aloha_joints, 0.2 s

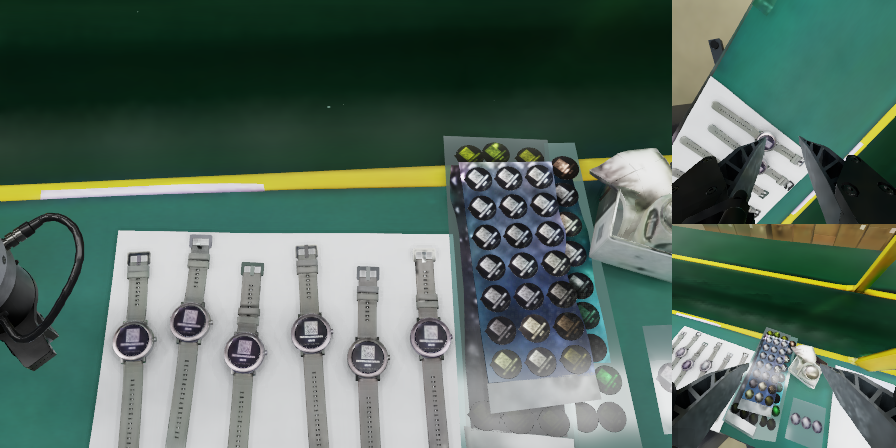R joints -30 19 35 -135 118 50 -20, 356 -294 338, 56 16 -81, 27 -96 0, 82. L joints -48 -44 90 -117 95 -33 12, 303 312 125, 0 0 -100, 80 61 0, 39. Camera 108 23 847, 37 -2 -93, -5 -100 0
[-0.840, -0.759, 1.571, -2.036, 1.655, -0.567, 0.213, 0.47, -0.516, 0.337, 0.605, -2.353, 2.052, 0.879, -0.345, 0.99]

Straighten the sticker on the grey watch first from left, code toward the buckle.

[-0.862, -0.756, 1.589, -2.032, 1.669, -0.562, 0.231, 0.47, -0.516, 0.337, 0.605, -2.353, 2.052, 0.879, -0.345, 0.99]
